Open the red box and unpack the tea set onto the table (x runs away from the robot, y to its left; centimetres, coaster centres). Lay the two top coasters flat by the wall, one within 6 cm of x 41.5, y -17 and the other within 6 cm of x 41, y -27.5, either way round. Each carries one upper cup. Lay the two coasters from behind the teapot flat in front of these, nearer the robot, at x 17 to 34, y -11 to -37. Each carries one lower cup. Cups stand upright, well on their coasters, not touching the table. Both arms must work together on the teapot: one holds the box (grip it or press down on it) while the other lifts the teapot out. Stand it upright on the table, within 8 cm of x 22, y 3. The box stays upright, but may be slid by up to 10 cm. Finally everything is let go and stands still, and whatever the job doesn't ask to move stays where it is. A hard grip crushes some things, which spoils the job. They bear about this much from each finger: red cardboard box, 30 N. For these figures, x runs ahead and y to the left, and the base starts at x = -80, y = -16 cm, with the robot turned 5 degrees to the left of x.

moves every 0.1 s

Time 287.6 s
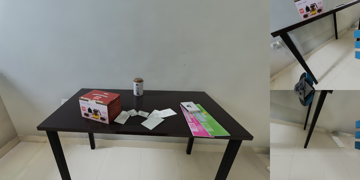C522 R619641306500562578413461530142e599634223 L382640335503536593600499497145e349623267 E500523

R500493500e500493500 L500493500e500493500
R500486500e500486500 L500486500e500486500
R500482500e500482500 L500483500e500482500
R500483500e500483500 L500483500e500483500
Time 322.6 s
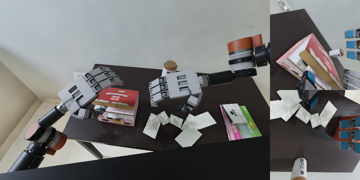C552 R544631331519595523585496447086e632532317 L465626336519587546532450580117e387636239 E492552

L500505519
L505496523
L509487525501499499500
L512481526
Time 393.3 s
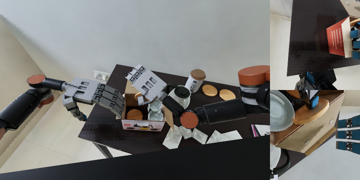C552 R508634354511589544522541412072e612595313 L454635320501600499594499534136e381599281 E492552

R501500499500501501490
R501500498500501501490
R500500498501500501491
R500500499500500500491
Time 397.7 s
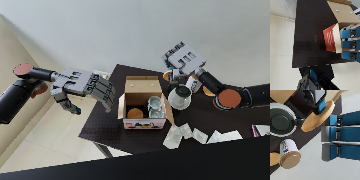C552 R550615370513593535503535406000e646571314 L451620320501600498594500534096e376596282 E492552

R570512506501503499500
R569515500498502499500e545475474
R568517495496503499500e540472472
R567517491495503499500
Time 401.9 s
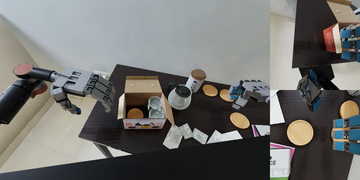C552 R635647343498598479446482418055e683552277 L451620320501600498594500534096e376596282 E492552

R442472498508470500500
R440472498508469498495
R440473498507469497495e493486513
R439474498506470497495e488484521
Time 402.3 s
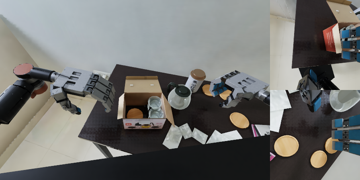C552 R611636341507599490485491402050e682547278 L450620320501600498594500534096e376596282 E492552

R437475497506469496500
R436478495504470496496
R436479495503471495500
R435481494502471495496
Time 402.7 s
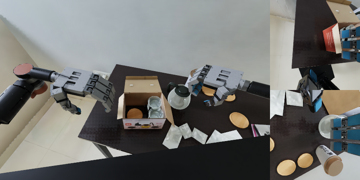C552 R579626338516599501536495407041e668537294 L450620320501600498594500534096e376596282 E492552

R435483493502471495500
R434485492501472494500
R434488491499472494500
R434492489498472495494
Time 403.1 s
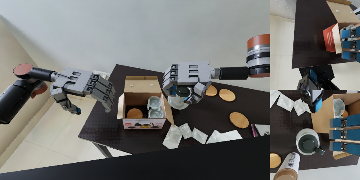C552 R550620334521598506571489431035e636523310 L450620320501600498594500534096e376596282 E492552

R434497488497473495494
R434503486495474495500
R437508486494475496500
R451519489495481498500
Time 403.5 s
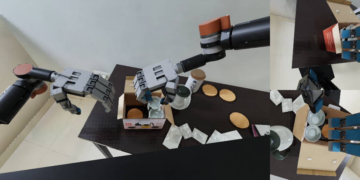C552 R523622329524597506591480463030e601525315 L450620320501600498594500534097e376596282 E492552

R465529492496487499500
R483518494498494499500
R497505497e501506502
Re505502502
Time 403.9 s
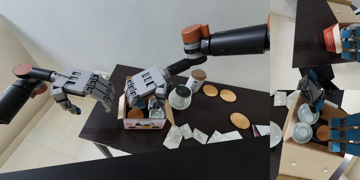C552 R516628327525597506593478471031e593534317 L450620320501600498594500534097e376596282 E492552

hold
hold
hold
R501512500499501500500
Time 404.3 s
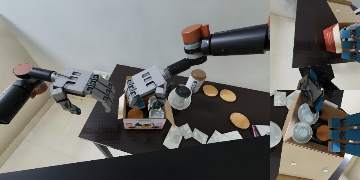C552 R516628327525597505593478471031e593534317 L450620320501600498594500534097e376596282 E492552

R502523500
R501527499
R500529499
R500528498e505525506
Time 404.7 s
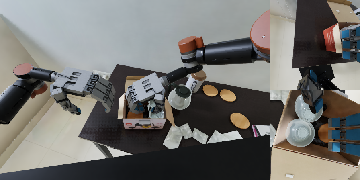C552 R517641327525597505593478470031e593544320 L450620320501600498594500534097e376596282 E492552

R501527498e506525505
R499518500
R500511499
R500509499
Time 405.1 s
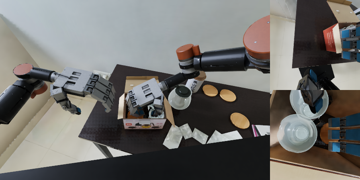C552 R517648327525597504593478470031e594551321 L450620320501600498594500534097e376596282 E492552

R500509500
R500505500500501500485
R500501500500501500485
hold
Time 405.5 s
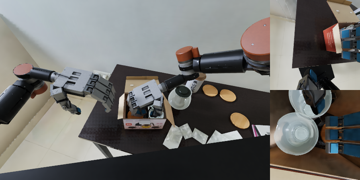C552 R517650327525597504593478469014e594553321 L450620320501600498594500534097e376596282 E492552

hold
hold
hold
R500500500500500500485
R500500500500500500484
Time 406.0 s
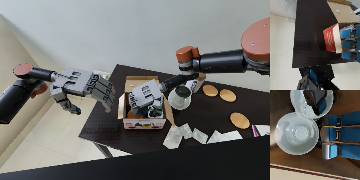C552 R517650327525597504593478469000e594553321 L450620320501600498594500534097e376596282 E492552

hold
hold
hold
R500489500
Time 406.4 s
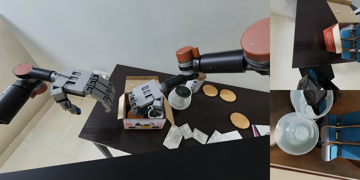C552 R517649327525597504593478470000e594551321 L450620320501600498594500534097e376596282 E492552

R500478500
R500469501
R500462501e512472497
R500460501e513472496
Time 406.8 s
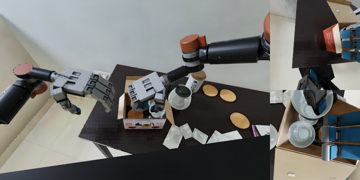C552 R517635327525597504592477470000e597541320 L450620320501600498594500534097e376596282 E492552

R499460501
R500478502
R500495501
hold
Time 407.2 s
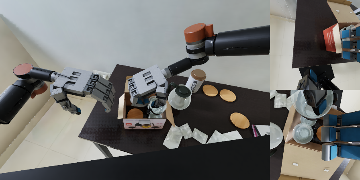C552 R517627327525597504593478469000e599534318 L450620320501600498594500534097e376596282 E492552

hold
hold
R510485505499505500500
R521470510498509499500
R538470519496517498500
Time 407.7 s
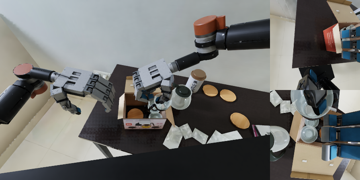C552 R524619330526597498588475460000e606527316 L450620320501600498594500534097e376596282 E492552

R551475525495524498500
R556480527495526497500
R556485527495528496500
R557489526496530496500
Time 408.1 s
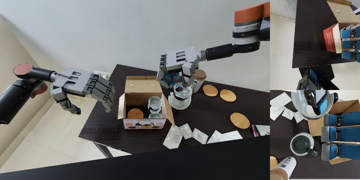C552 R545612340527595481567468433000e625516311 L450620320501600498594500534097e376596282 E492552

R559492526496531495500
R559495525497534494500
R558497525498536494500
R557500523498537494500
